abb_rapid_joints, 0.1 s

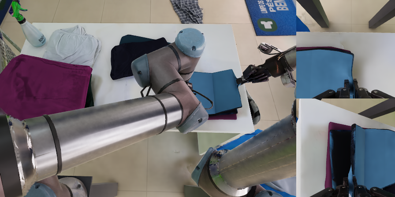R joints 50 -78 114 -101 -64 -47, 461 -367 94, -1 59 -81, -1 81 59, 9. L joints 30 -74 107 -120 -89 -58, 391 -80 95, 1 5 -100, 1 100 5, 9. Camera 76 -3 749, 41 3 -91, 3 -100 -2
T_ROB_R: MoveAbsJ [49.8,-78.0,114.3,-100.5,-63.9,-46.6], vmax, fine, tool0;
T_ROB_R: g_MoveTo 9.3;
T_ROB_L: MoveAbsJ [30.5,-74.3,107.5,-120.4,-88.6,-58.3], vmax, fine, tool0;
T_ROB_L: g_MoveTo 9.4;

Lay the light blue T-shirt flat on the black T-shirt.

T_ROB_R: MoveAbsJ [49.7,-77.6,114.7,-100.9,-64.0,-46.9], vmax, fine, tool0;
T_ROB_R: g_MoveTo 0.0;
T_ROB_L: MoveAbsJ [30.3,-73.9,107.7,-121.0,-88.6,-58.6], vmax, fine, tool0;
T_ROB_L: g_MoveTo 0.3;
